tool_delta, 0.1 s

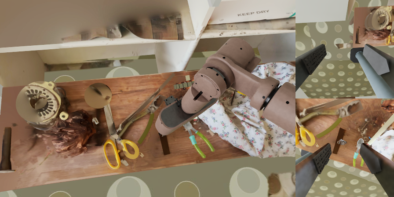R 134 705 194, -1 100 5, 84 -1 54, 63. L -502 458 117, 3 100 3, 99 -3 9, 82. Camera 806, 7 93 36, 100 -8 0

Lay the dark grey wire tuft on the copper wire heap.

R501502510500495502501 L498500501
